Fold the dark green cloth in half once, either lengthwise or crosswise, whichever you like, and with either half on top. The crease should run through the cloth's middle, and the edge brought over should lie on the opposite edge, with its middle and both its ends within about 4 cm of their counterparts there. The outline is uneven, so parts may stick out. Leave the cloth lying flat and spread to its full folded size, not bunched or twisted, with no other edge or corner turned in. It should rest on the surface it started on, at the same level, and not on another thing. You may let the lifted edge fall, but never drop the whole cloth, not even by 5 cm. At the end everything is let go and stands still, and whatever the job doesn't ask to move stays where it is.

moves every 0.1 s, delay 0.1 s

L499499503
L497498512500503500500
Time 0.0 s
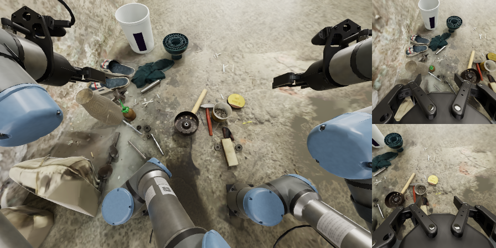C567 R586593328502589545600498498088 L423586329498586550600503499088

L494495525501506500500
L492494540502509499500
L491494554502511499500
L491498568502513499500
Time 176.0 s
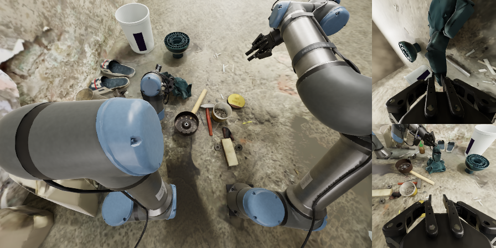C567 R580627403434575494491500600034 L456650397487562577456566440018

L501468516511506516490
L502467516511506516490
L502467516511506516490
L501467516511506516490
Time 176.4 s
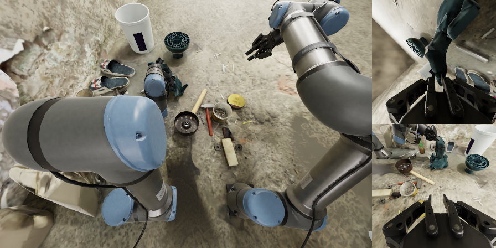C567 R580627403434575494491500600034 L456638403482547586438563453018

L501467516511506515490
L501478511507504510490
L501491504503502504490
hold
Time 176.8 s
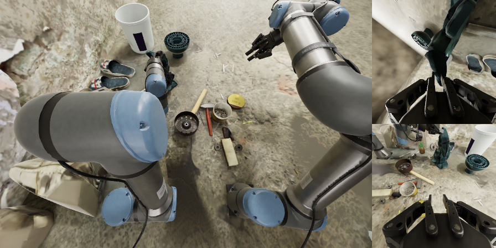C567 R580627403434575494491500600034 L457628408481534592426556464018

hold
hold
hold
R503499501499501505500
R505498502499501510500
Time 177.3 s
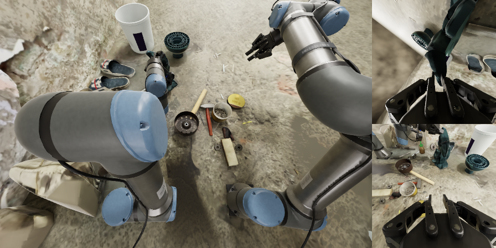C567 R580627403433574494491500600034 L457628408481534592426556464018

R506497502499501512500
R503498501500501507500
hold
hold
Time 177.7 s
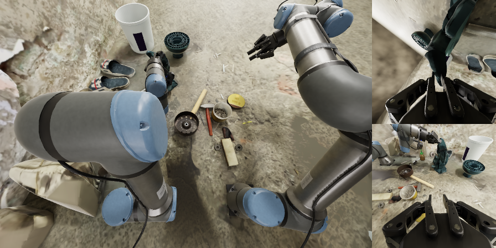C567 R582626403425566494492500600034 L457628408481535592426556464018

hold
hold
L502489505499502507490
L504477509498504513490
L505467513497506518490
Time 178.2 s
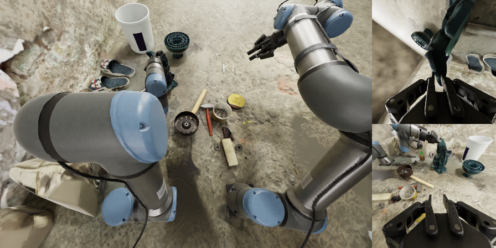C567 R582626403425566495493500600034 L457627408481535592423553464018

L505467513497506518490
L505467513497506518490
L506467513498506518490
L506467512498506518490
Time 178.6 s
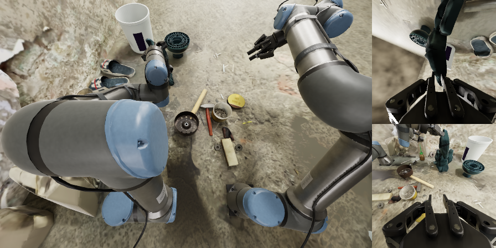C567 R582626403425566495493500600034 L458615413480534592411533469018

L506467513497506518490
L506467512497505518490
L505467513497506518490
L504479508499504511490
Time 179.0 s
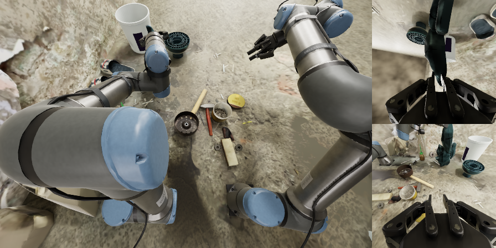C567 R582626403425566495493500600034 L460604417479533592404510474018

L502489504500502504490
hold
hold
hold
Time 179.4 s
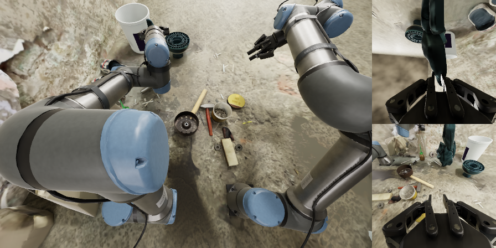C567 R582626403425566495493500600034 L461600419479532592403504477018

hold
hold
hold
hold
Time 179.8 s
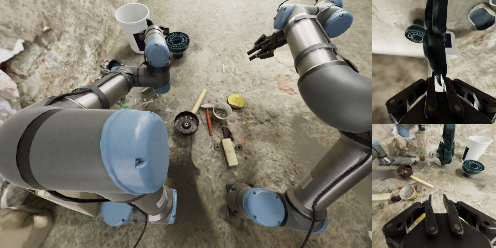C567 R582626403425566495493500600034 L461600419479532592403504477018

hold
hold
hold
hold
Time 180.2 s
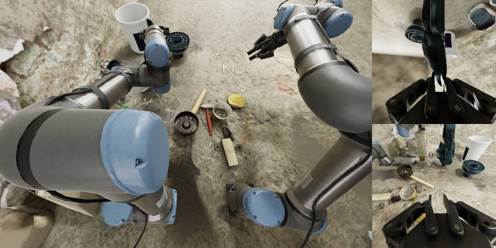C567 R582626403425566495493500600034 L461600419479532592403504477018

hold
hold
hold
hold
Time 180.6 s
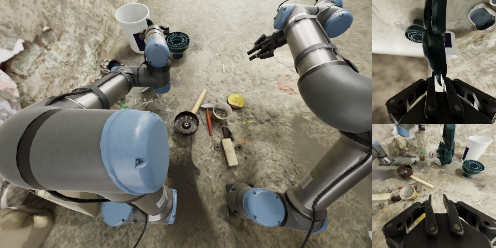C567 R582626403425566495493500600034 L461600419479532592403504477018

hold
hold
hold
hold
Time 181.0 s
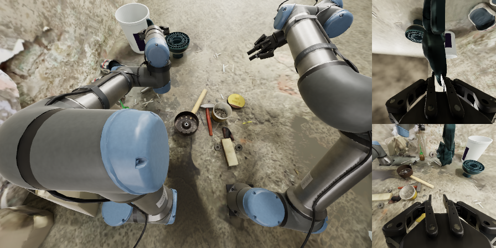C567 R582626403425566495493500600034 L461600419479532592403504477018

hold
hold
hold
hold
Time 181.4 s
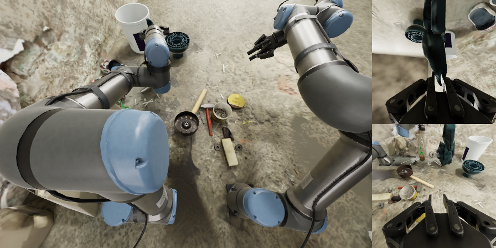C567 R582626403425566495493500600034 L461600419479532592403504477018

hold
hold
hold
hold
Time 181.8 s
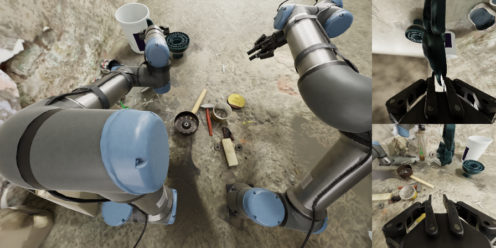C567 R582626403425566495493500600034 L461600419479532592403504477018

hold
hold
hold
hold
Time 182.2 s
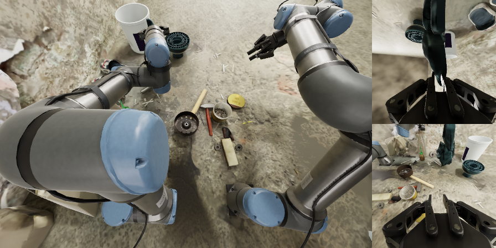C567 R582626403425566495493500600034 L461600419479532592403504477018

hold
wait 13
L504505501
L507510501
L510513502
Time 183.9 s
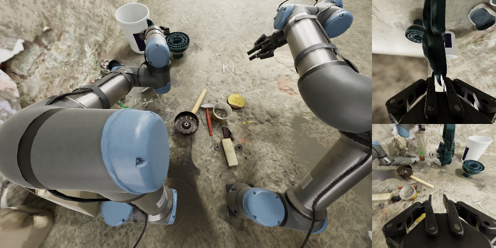C567 R582626403425566495493500600034 L462601419479532592403504477018

L510513502501500501490
L510514502
L510513501
L510513501
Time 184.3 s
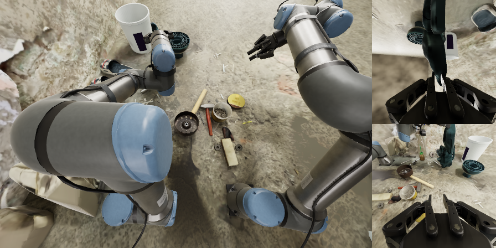C567 R582626403425566495493500600034 L465605420479531593403503477018

L507510501
L509508502
L511505502
L515506503
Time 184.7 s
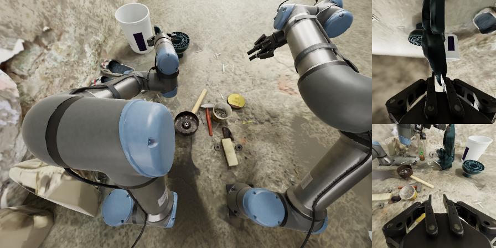C567 R582626403425566495493500600034 L469609420479531593403503477018

L514506503
L515506504
L515505504
L515506504
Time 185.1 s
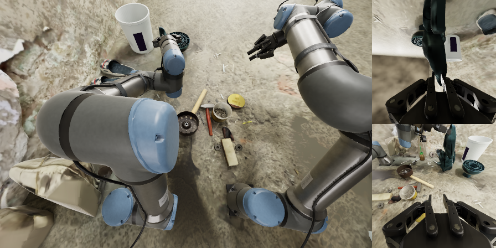C567 R582626403425566495493500600034 L474611422479531593403503477018

L510504502
L510505502
L511504502
L515506504
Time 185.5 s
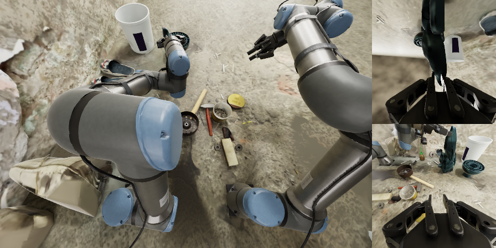C567 R582626403425566495493500600034 L477612423479531593403503477018

L515507504
L515508504500500499490
L515507503
L515507503
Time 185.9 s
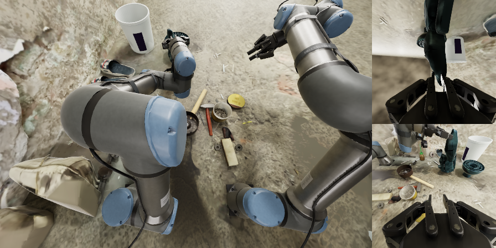C567 R582626403425566495493500600034 L484615424479531593403504477018

L510504502
L510506502
L511506503
L515508504501500499490
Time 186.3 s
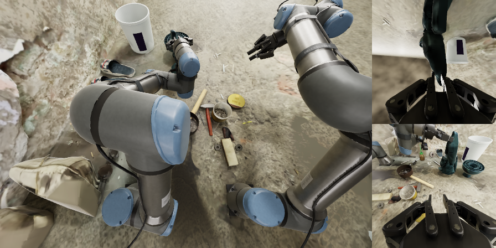C567 R582626403425566495493500600034 L488617425479531593403504477018

L514507504
L514507503
L514507503
L514508503500499499490
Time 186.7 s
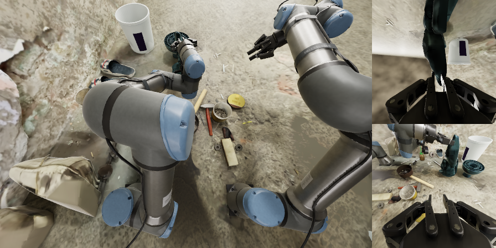C567 R582626403425566495493500600034 L492619426480531593403505477018

L510506502
L510506502
L510507503499500499490
L514509504
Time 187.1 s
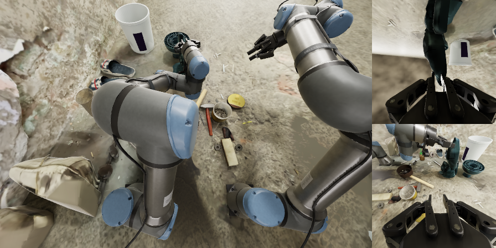C567 R582626403425566495493500600034 L497621427479531593403506476018

L514509504500500498490
L514509503
L513509503
L513509503499500499490
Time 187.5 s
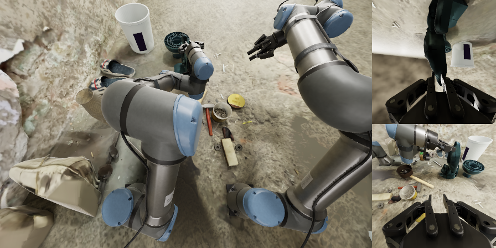C567 R582626403425566495493500600034 L502625429480531593403508476018

L510506503
L510507503
L510508503500500499490
L513510503500500498490
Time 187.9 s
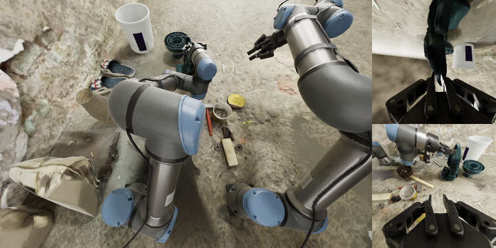C567 R582626403425566495493500600034 L506627430480532593403509476018

L513509503
L513509504499500498490
L513510504
L513510504499500498490
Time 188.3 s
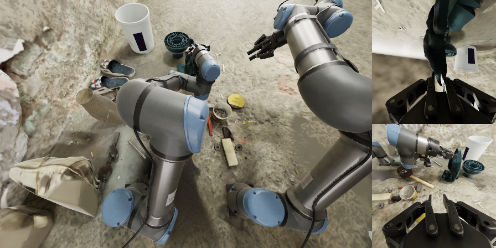C567 R582626403425566495493500600034 L510630431481532593403511476018

L510508502
L509509502499500498490
L510509503499499498490
L513511504499499497490
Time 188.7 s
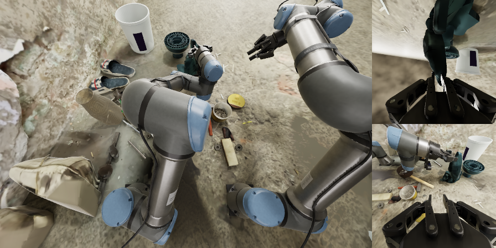C567 R582626403425566495493500600034 L515633432482534592404513476018

L513510504
L512511503499500498490
L512510503499500498490
L512510503499500497490
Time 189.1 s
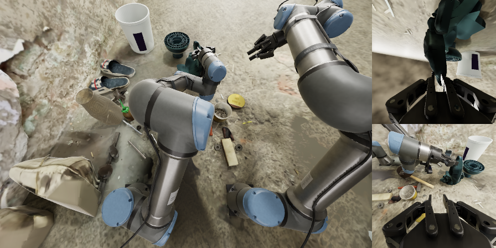C567 R582626403425566495493500600034 L519636433482535592404515475018

L510508503
L508507503499500498490
L508507502
L508507502499500498490
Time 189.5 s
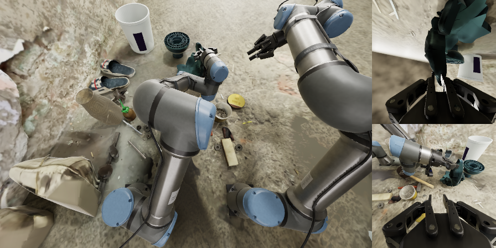C567 R582626403425566495493500600034 L522639434483536592405518475018

L508507502
L506506502499500498490
L507506502
L505505502
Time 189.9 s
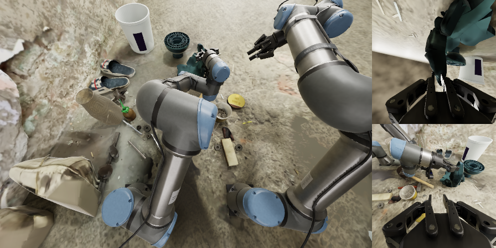C567 R582626403425566495493500600034 L525641435484537591405520475018

L505505502500499499490
L504504501
L504504501
L504503501499500499490
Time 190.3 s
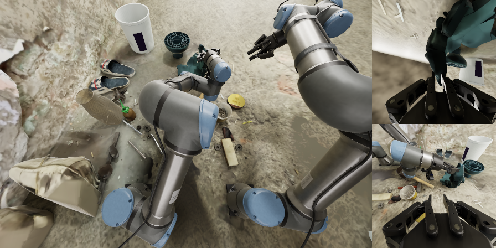C567 R582626403425566495493500600034 L527643436483537591406521474018

L503503501
L503503501
L503502501
L503503501
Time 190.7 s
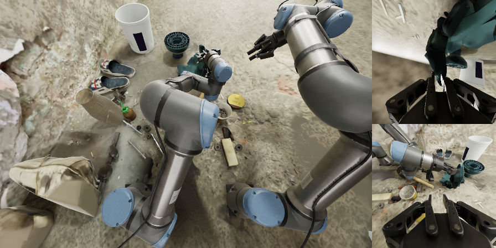C567 R582626403425566495493500600034 L528643436484538591406522474018

L502503500
L502503500
L502502500500500499490
L502502501
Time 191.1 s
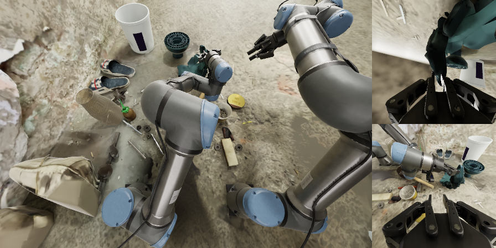C567 R582626403425566495493500600034 L529644436484538591406522474018

L502502501
L502502501
L502503500
L502503500
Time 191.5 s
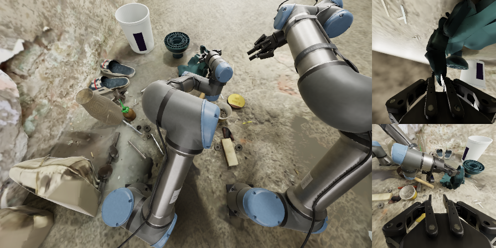C567 R582626403425566495493500600034 L530645437484538591406522474018

L502503501499500499490
L502501501
hold
hold
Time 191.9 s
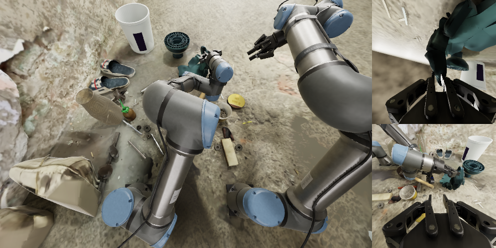C567 R582626403425566495493500600034 L531646437485539591406523474018

hold
hold
L494500501501500496490
L488500502501500493490
L482500502501500490490
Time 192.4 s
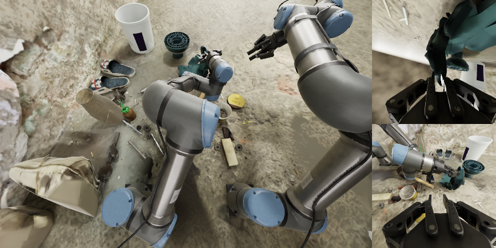C567 R582626403425566495493500600034 L530646437486539591407525474018

L483500502501500490490
L483501502501500490490
L483501502501500490490
L483501502501500491490
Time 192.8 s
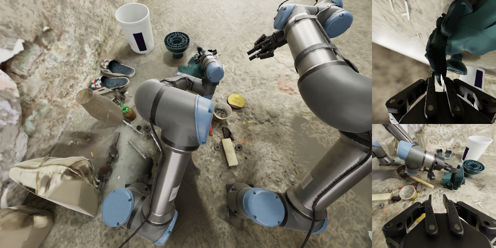C567 R582626403425566495493500600034 L524646438491540591411537475018

L483501502501500490490
L489501501501500494490
L488502501500500494490
L488503501499500493490
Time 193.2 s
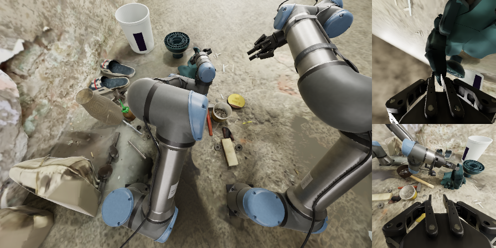C567 R582626403425566495493500600034 L519647438495539592415546475018

L484505501499499490490
L484504501499499490490
L489503501500499494490
L488504501499500494490
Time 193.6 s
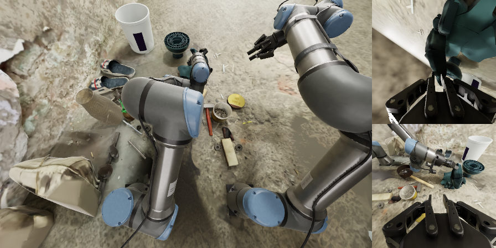C567 R582626403425566495493500600034 L514649439499541591421555474018

L488505501499500493490
L484508501498500491490
L485506501498499491490
L488505501499499494490
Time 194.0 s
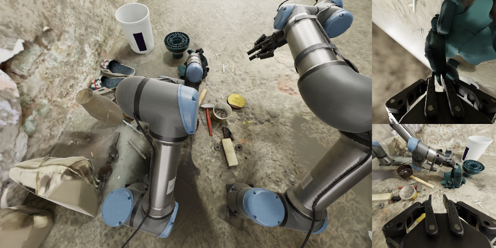C567 R582626403425566495493500600034 L511651439502542591425561474018

L488505500499499493490
L488507500499499493490
L485511500497499490490
L486509501498499491490
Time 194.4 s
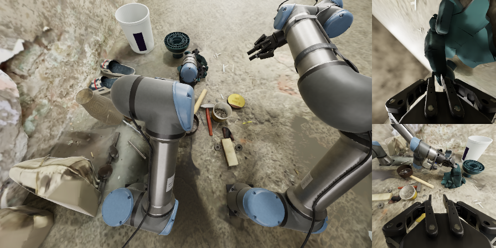C567 R582626403425566495493500600034 L506653439505543590432568471018

L490506501498499494490
L491506500498499494490
L490510500497498493490
L487512499497498491490
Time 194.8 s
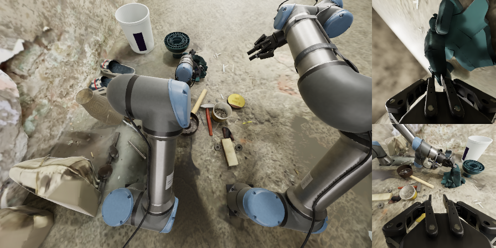C567 R582626403425566495493500600034 L502656440508545589439573469018

L487511500498497491490
L491510499498498494490
L492510500498498494490
L492511499497499493490
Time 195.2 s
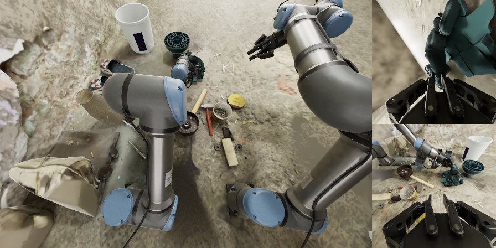C567 R582626403425566495493500600034 L499659440510546588448578465018

L490513499497498491490
L491512499497498491490
L494509499498498495490
L495509499498499496490
